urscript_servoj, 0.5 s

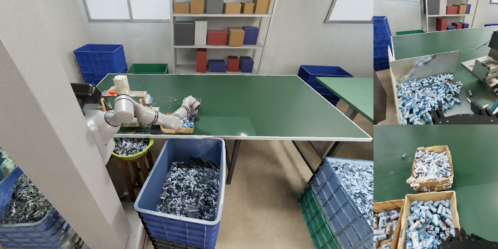R joints 22 85 -53 -49 -132 -68 144, 443 -543 61, 57 -1 -82, -9 -99 -5, 5. L joints 4 -98 32 95 102 98 -128, 332 412 178, 74 -33 -59, -40 -92 2, 64. Camera -673 -540 876, 80 3 -61, 4 -100 0
servoj([0.3899, 1.4861, -0.9193, -0.8471, -2.3035, -1.1949, 2.5148]) # right
rq_move(236) # right
servoj([0.0704, -1.7060, 0.5617, 1.6592, 1.7811, 1.7164, -2.2288]) # left
rq_move(0) # left

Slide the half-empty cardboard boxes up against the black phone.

servoj([0.3785, 1.4351, -0.9078, -0.9156, -2.2797, -1.2905, 2.5583]) # right
rq_move(146) # right
